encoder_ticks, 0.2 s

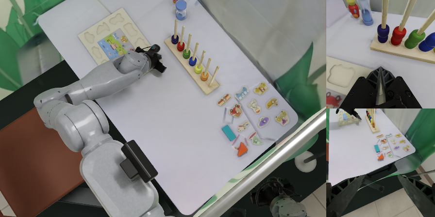R joints 37 -20 -68 -102 60 10 37, 387 -242 181, 21 53 -82, 93 -37 0, 78. L joints 106 -53 -90 -96 -54 38 23, 404 391 11, 60 15 -79, 25 -97 1, 0. Camera 15 -169 1780, 15 21 -97, 81 -59 0
2470,1826,1278,882,2732,2157,2469,78,3253,1440,1026,953,1431,2482,2305,0

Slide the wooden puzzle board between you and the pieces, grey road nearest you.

2470,1826,1278,882,2732,2157,2469,78,3293,1455,1018,926,1418,2475,2312,0
